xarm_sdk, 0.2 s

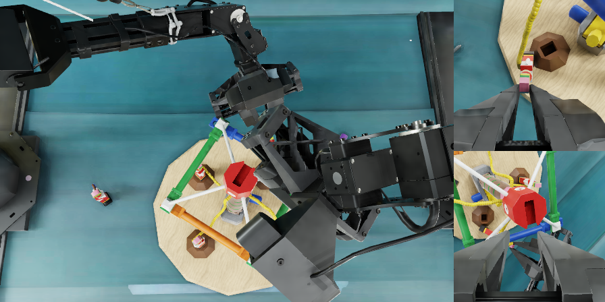R -64 -40 322, 14 42 -90, 59 69 41, 24. L 75 -66 109, -59 -31 -74, -32 94 -13, 8. Camera -160 12 775, 28 -1 -96, 0 -100 1
right.set_servo_cartesian([-63.6, -39.6, 322.0, 155.3, -8.8, 143.3])
right.set_gripper_position(296)
left.set_servo_cartesian([74.8, -65.9, 109.2, -169.9, -40.9, -167.7])
left.set_gripper_position(93)

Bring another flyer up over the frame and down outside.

right.set_servo_cartesian([-45.4, -36.0, 319.3, 162.2, -5.9, 141.2])
right.set_gripper_position(311)
left.set_servo_cartesian([73.8, -61.9, 102.3, -171.2, -41.1, -167.3])
left.set_gripper_position(21)
